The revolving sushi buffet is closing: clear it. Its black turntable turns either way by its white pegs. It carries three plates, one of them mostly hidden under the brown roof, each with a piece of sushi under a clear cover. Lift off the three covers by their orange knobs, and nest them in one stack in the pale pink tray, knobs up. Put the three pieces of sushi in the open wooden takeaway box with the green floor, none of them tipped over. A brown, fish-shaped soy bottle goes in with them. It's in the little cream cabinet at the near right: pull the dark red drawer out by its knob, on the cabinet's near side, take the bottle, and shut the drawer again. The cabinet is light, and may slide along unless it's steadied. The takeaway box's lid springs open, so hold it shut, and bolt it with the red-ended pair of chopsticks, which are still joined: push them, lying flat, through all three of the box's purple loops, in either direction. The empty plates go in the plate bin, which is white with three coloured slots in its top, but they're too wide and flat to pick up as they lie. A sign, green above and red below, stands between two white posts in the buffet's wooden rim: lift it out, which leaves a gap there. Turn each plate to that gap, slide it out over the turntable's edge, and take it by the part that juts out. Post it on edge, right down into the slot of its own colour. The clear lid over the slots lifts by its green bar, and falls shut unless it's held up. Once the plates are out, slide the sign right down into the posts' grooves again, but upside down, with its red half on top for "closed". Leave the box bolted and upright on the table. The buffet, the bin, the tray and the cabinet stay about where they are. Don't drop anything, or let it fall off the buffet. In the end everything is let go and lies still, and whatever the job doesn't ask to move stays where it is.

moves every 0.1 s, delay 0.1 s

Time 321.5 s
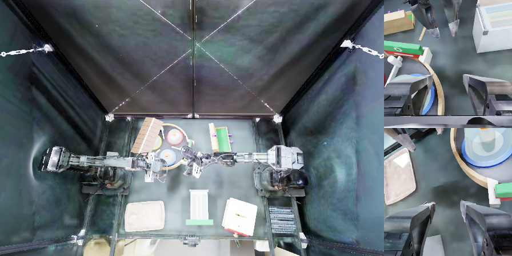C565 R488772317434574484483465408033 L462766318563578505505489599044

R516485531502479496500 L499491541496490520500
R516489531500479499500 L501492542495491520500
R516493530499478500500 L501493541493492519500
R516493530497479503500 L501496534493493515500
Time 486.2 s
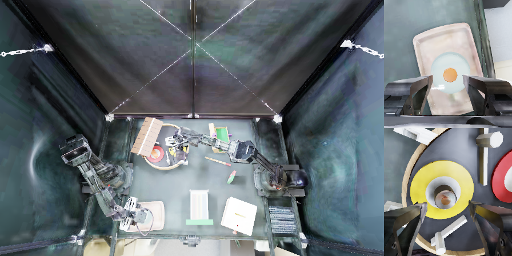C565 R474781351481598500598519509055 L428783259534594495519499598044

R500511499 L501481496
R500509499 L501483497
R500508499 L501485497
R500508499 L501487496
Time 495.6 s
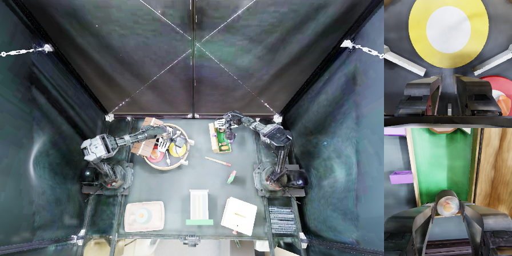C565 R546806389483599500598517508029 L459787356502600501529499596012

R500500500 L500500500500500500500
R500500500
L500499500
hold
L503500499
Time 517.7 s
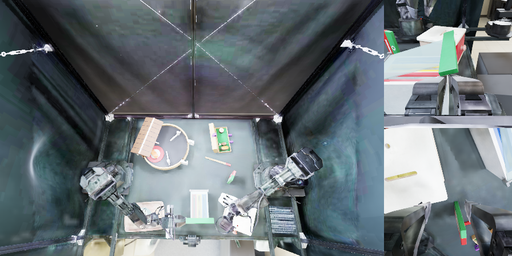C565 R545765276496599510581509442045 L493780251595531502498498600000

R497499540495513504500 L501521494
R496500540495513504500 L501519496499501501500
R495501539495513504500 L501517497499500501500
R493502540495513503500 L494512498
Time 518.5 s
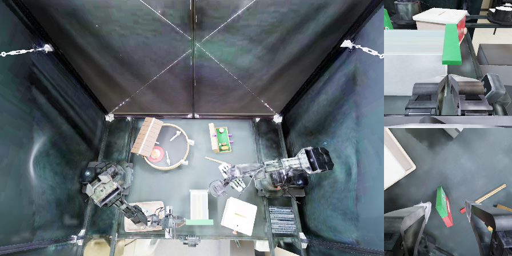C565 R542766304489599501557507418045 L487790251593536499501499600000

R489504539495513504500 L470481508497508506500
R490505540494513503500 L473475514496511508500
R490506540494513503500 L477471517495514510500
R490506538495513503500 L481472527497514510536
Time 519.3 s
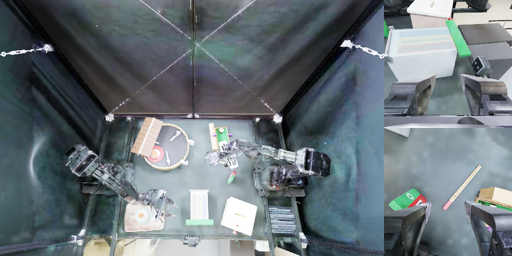C565 R538767327482598495533501406045 L474776265580554474526508596036

R492501506 L483495538505508509500
R493501504 L484496539506507510500
R493500504 L483497539507507511500
R493501503 L484497539509506511500
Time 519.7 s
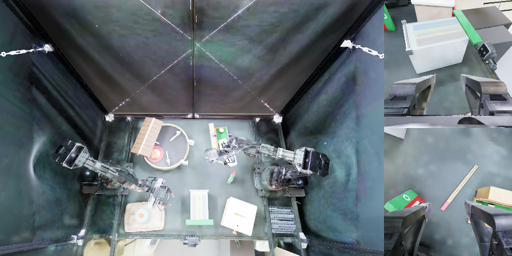C565 R538767328481598494532501405045 L469774278571564471534506594036

R494501503 L485496538510506511500
R494501503 L488492537509506511500
R495501502 L488492538509506512500
R497500502 L488491539510505513500
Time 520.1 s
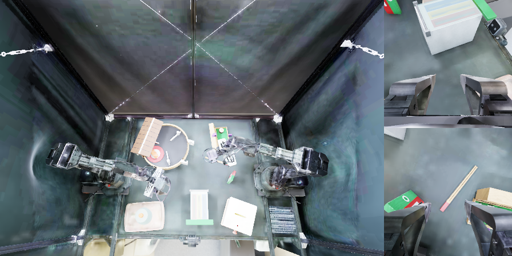C565 R537768328481598494532500405045 L463774292558577474541500591036

R498500501 L488491538510505514500
L488491538510506515500
L490492539510506516500
L492493539510505517500
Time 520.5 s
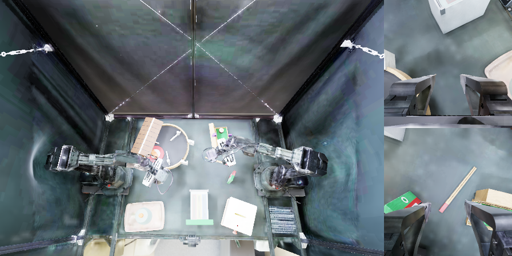C565 R536768328481598494532500405045 L458772307539590483548496588036

L498496539510505518500
L504497538510506518500
L505498525506504512500
L507499521505504511500
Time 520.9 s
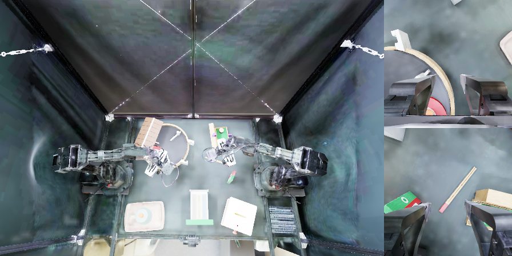C565 R536768328481598494532500405045 L458772318521597491553497585036

L510499520505504510500
L510499520505503510500
L508498515504502507500
L506500512503502506500
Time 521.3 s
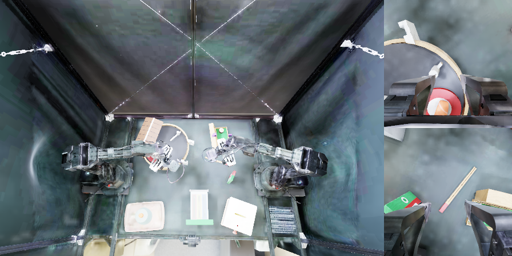C565 R536768328481598494532500405045 L460772325509600496557498582036

L506501510502502504500
L506502509501501504500
L506501508501501503500
L505502507501501503500
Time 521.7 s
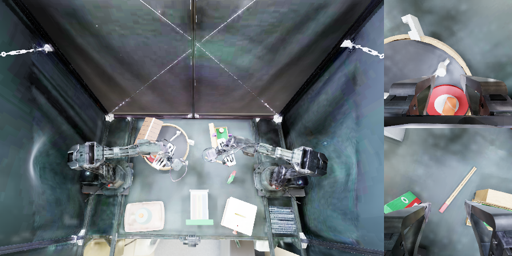C565 R536768328481598494532500405045 L461774328502600499559499581036

L504500504
L503501502
L503503502500501501500
L504502501
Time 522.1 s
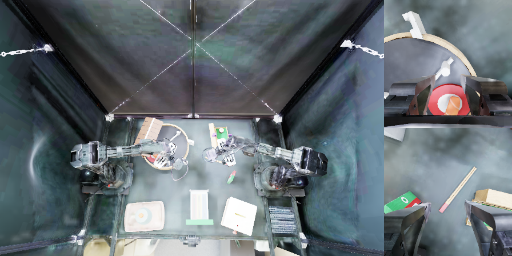C565 R536768328481598494532500405045 L461775329500600500559500581036

L503500500
L503498500
L503497500
L503497500
L503497499
L502498499
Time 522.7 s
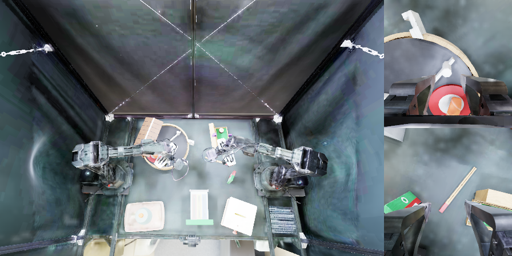C565 R536768328481598494532500405045 L462776330500600500560500580036

L502498499
hold
hold
hold
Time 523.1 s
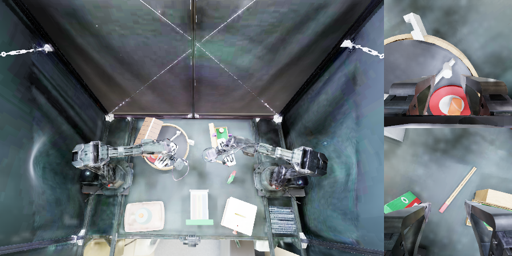C565 R536768328481598494532500405045 L462776329501600500560500580036

hold
L500503500
L500506500
L500512500
L498519500
L497520500
L496519500
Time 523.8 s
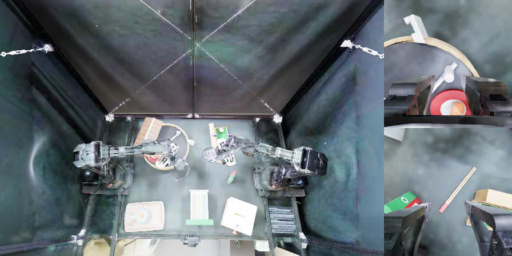C565 R536768328481598494532500405045 L463780330501600500560499580036

L496513500500499501481
L495509499500499501481
L498506500500498501489
L500505501500496501500
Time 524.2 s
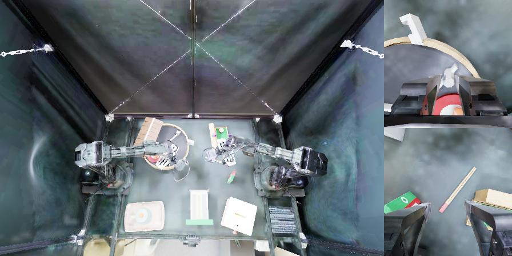C565 R536768328481598494532500405045 L463782330502600500560499580018

L508502504500491501500
L516500508500486500500
L523499514500481500500
L526499518500478500500
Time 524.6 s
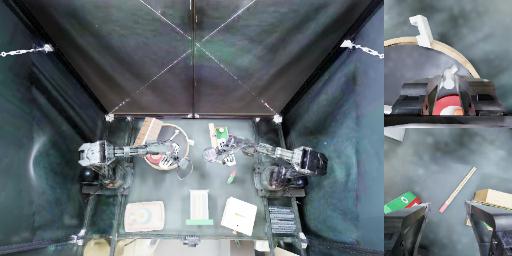C565 R536768328481598494532500405045 L468782331501600500547500588018

L526499522500476500500
L524499525500476500500
L521499528500476500500
L519498531501476500500
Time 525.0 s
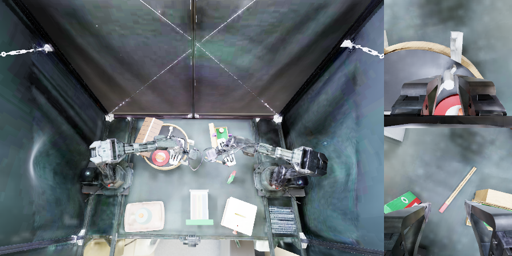C565 R536768328481598494532500405045 L478783339500600499516501599018

L515498533501475500500
L512498535501476500500
L507498537501476500500
L504498538501476500500
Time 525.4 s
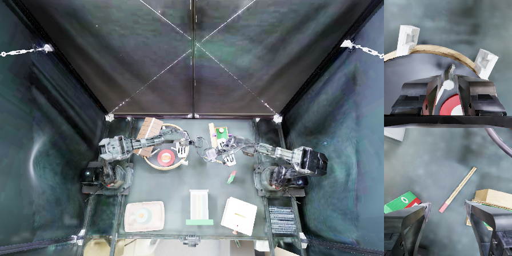C565 R536768328481598494532500405045 L483783349500600499491501600018

L500498538501476500500
L497497538501476499500
L493497537501476499500
L490497536500475500500
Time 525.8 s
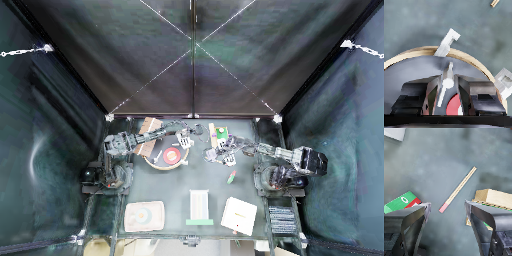C565 R536768328481598494532500405045 L482783361501600499463501593018

L486497535500475500500
L483496533501476500500
L483497528501479500500
L485496523501482499500
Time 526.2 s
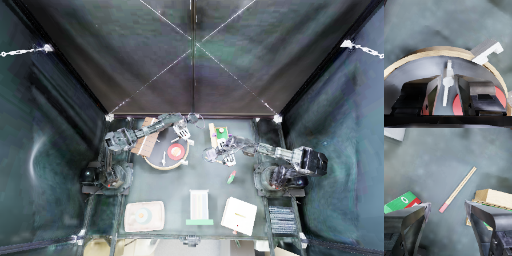C565 R536768328481598494532500405045 L477783372500600499438501578018

L490496515501489499500
L493497509501494500500
L497497503501497500517
L498497501501498500517
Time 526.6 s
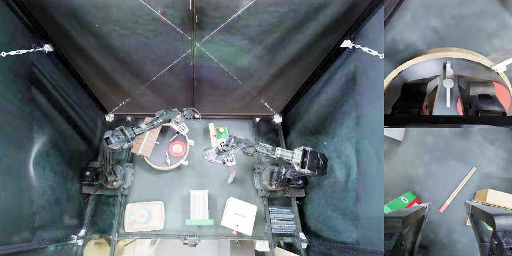C565 R536768328481598494532500405045 L475783376500600499430501572029

L499497501501499500510
L498497501
L499497501
L499497501
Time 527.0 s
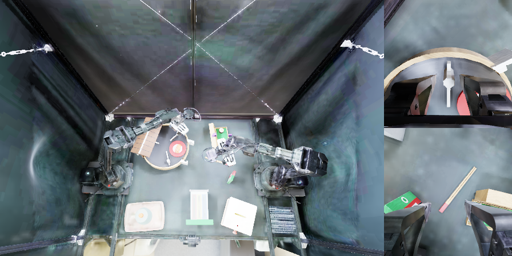C565 R536768328481598494532500405045 L475783376500600499430500571034

L499494500
L499491500
L499482498
R499500500 L499471497501501498500
